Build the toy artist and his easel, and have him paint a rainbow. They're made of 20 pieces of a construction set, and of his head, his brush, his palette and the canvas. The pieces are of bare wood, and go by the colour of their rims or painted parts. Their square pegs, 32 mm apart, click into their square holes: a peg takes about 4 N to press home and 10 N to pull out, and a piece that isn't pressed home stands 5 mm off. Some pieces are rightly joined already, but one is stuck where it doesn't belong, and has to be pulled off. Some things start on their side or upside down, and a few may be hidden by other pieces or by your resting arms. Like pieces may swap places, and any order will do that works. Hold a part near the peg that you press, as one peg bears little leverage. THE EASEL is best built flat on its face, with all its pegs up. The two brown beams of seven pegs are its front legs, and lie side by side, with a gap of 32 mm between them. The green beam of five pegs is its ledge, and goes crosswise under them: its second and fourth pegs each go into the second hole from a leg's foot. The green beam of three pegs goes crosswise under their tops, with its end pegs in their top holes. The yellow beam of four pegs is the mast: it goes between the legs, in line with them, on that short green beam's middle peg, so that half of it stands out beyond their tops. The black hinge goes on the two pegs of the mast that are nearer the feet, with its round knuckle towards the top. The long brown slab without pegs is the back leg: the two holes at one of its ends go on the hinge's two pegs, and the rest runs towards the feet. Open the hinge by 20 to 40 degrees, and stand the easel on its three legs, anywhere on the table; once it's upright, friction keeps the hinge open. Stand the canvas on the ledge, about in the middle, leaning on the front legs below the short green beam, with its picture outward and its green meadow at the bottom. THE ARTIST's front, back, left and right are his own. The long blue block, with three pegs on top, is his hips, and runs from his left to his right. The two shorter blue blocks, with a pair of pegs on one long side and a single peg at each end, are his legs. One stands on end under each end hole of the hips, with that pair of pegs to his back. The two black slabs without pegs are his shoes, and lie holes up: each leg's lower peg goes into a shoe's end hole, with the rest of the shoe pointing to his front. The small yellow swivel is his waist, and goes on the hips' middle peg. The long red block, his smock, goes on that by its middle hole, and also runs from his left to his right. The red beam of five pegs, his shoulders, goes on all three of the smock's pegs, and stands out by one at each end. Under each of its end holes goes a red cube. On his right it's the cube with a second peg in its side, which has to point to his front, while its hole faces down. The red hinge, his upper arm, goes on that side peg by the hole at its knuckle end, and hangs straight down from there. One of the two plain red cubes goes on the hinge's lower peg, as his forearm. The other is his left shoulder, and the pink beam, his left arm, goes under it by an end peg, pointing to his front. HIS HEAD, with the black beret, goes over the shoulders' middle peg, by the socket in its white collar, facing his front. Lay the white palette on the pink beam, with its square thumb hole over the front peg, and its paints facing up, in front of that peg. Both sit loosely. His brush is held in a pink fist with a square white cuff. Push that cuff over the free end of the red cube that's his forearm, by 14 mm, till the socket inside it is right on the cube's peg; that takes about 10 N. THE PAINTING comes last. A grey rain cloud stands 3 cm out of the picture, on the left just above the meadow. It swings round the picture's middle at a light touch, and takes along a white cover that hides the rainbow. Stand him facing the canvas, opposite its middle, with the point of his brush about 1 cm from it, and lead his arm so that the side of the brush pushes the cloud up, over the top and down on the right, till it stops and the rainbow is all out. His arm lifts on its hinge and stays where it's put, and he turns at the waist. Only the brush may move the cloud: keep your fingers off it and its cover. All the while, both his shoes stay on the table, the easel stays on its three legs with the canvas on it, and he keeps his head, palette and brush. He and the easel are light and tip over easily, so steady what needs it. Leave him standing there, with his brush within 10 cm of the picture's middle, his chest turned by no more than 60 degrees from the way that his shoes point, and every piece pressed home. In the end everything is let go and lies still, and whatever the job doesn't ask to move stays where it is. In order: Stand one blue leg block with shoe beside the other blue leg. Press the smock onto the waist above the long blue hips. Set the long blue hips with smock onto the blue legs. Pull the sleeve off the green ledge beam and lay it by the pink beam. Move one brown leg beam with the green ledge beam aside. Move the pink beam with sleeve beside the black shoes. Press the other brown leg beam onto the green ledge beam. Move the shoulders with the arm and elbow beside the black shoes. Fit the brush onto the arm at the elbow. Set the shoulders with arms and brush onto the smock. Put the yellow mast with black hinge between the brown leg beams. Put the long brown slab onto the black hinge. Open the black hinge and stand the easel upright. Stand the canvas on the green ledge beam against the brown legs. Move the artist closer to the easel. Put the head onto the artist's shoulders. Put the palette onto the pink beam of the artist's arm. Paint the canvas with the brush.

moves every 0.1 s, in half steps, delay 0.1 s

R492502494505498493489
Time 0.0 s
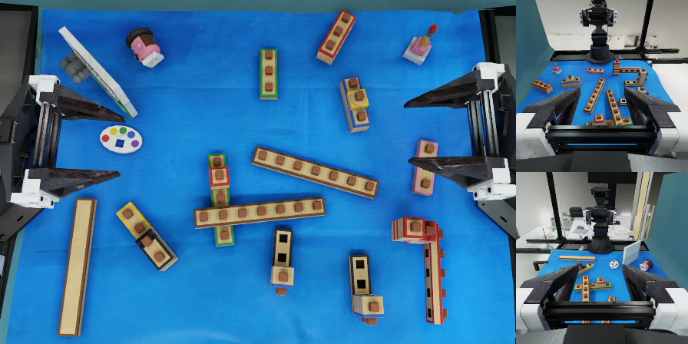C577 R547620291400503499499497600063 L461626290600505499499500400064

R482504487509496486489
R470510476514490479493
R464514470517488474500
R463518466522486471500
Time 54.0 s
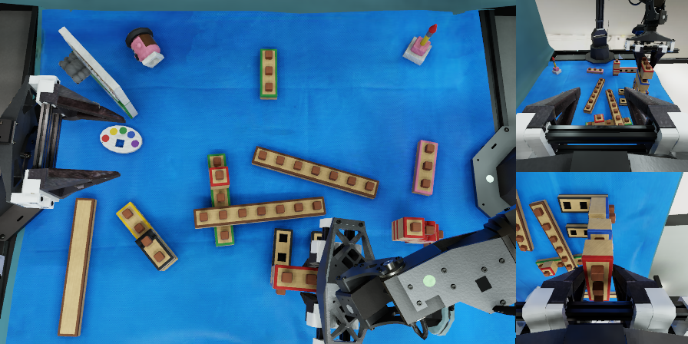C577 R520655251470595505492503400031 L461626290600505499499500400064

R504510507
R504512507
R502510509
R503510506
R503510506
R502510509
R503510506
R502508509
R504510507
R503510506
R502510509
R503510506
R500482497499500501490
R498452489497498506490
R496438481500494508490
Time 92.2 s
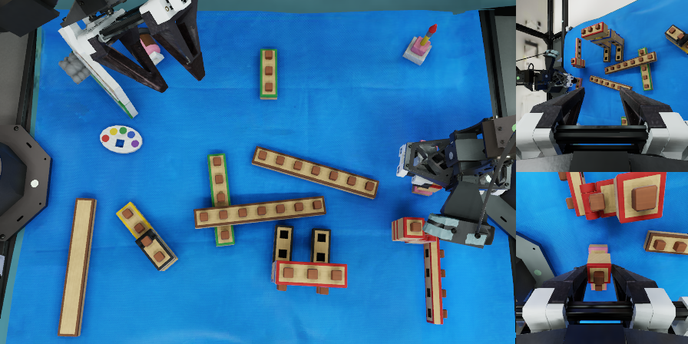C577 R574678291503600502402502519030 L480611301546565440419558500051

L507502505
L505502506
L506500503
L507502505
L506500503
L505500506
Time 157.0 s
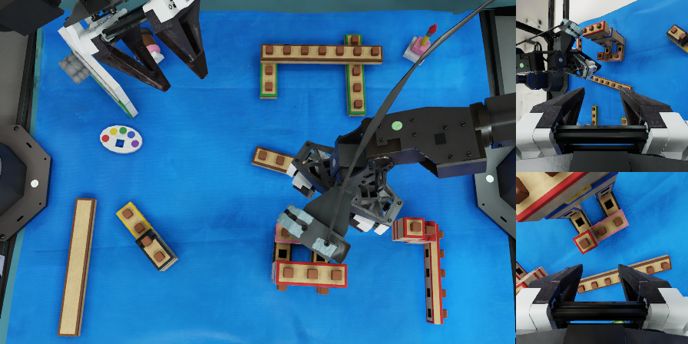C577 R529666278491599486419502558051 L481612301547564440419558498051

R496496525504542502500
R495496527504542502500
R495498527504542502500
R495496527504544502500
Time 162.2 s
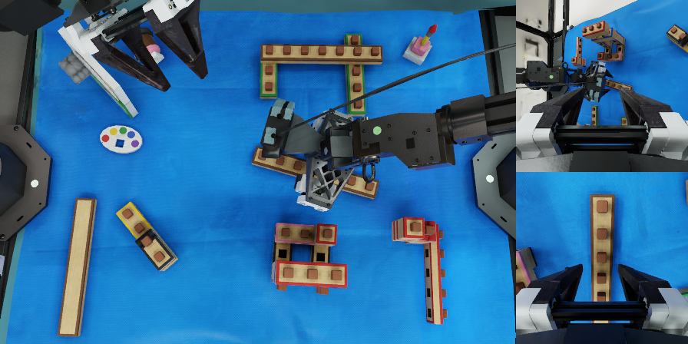C577 R523686296477597506526500596051 L481612301547564440419558498051

R491516505501502501500
R493516507
R496510504
R501508504
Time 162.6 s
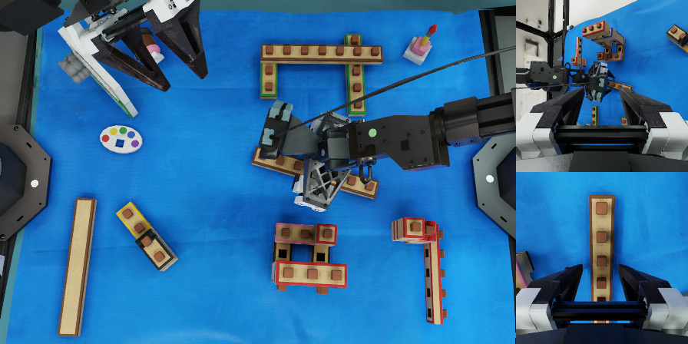C577 R522688297477597506527500596051 L481612301547564440419558498051

R503506503501500499460
R504508504501500499460
R501506501501500499463
R503506503501500499470
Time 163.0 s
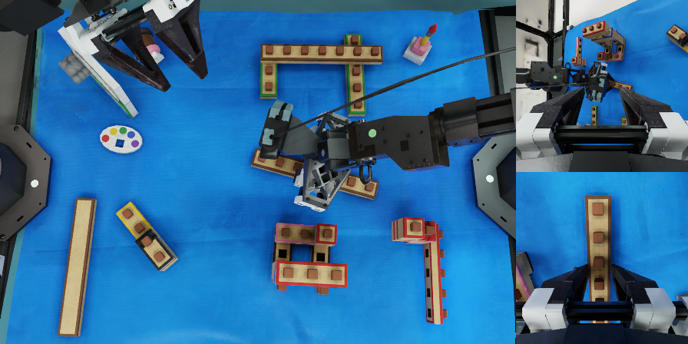C577 R522688297477597506527500596031 L481612301547564440419558498051

R501506501501500499470
R503506503500500497470
R501506501
R500506503
R500504503
R501504501
R501506501
R500504503
R500504503
R500504503
R500504503
R500504503
R500504503
R500504503
R500504503
R501506501
R500504503
R494472503501498501490
R489438502500498506490
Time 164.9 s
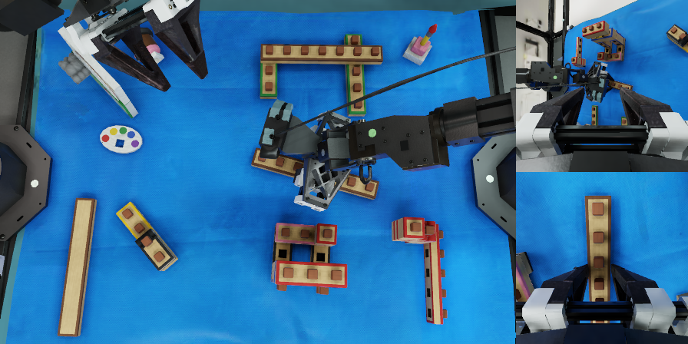C577 R523688297478597507527500596031 L481612301547564440419558498051

R485426528501492504490
R479430554501486504490
R482454549501492504490
R488468558500490503490
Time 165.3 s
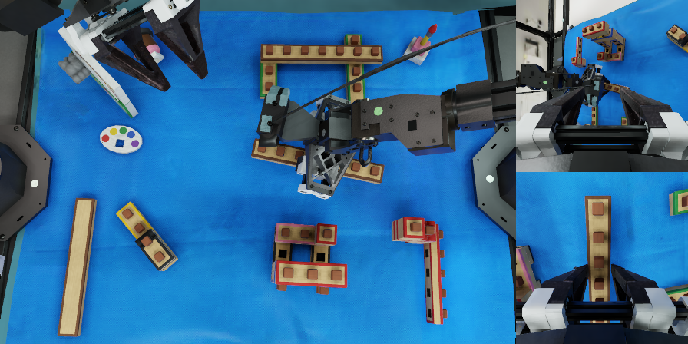C577 R522680302479598505521499598031 L481612301547564440419558498051

R492472565500482500490
R493472578500482500490
R494470585501482501490
R497468582500480503490
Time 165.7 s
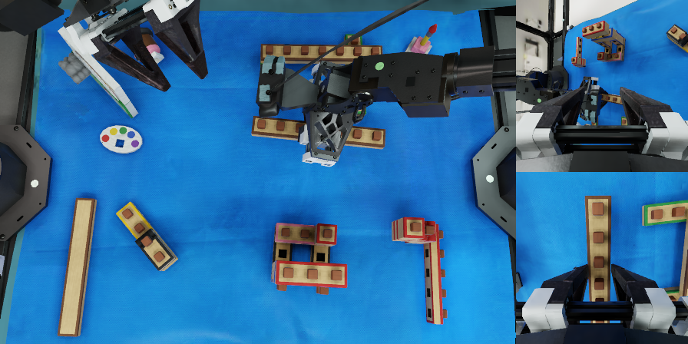C577 R523676313480598503510499600031 L481612301547564440419558498051

R497470576498480504490
R495478551498490504490
R497484544500492506490
R496488539501490504490
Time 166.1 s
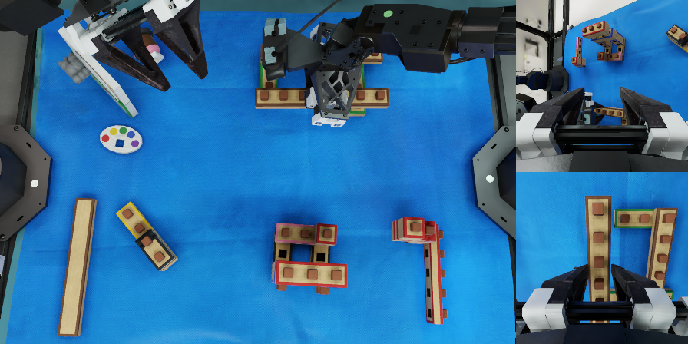C577 R524672325479598500499500600031 L481612301547564440419558498051

R496490539501492504490
R497500535
R495510524501502504490
R494514517
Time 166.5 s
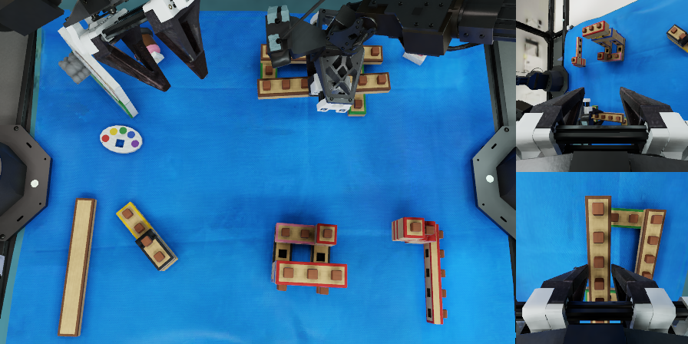C577 R525673330479598499495500600031 L481612301547564440419558498051

R497516514
R500510511
R502512509499504501490
R502514509
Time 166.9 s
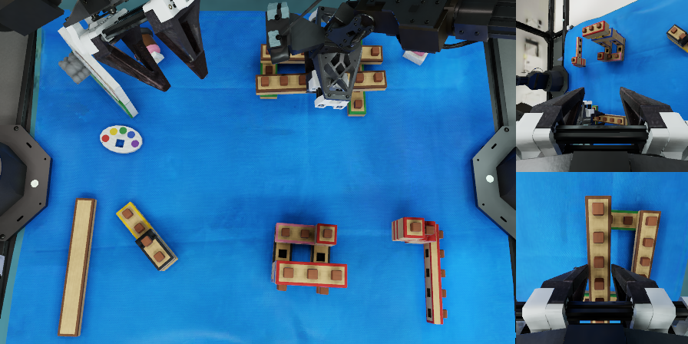C577 R524674332477597500496499600031 L481612301547564440419558498051

R504518510
R504516510500504500490
R503512506
R501506504
